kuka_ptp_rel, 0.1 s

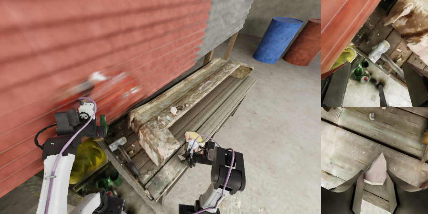R joints -13 102 40 -22 -64 -84, 284 -175 19, 25 86 -44, 96 -27 1, 37. L joints 16 58 75 -50 14 9, 278 291 323, 85 -1 -53, -2 -100 0, 87. Camera -86 -47 869, 70 5 -71, 8 -100 1

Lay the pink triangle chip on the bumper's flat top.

R: PTP_REL {A1 -1.72, A2 -0.45, A3 1.62, A4 -5.36, A5 0.11, A6 -3.52}
R: GRIP(32.7)
L: GRIP(87.0)
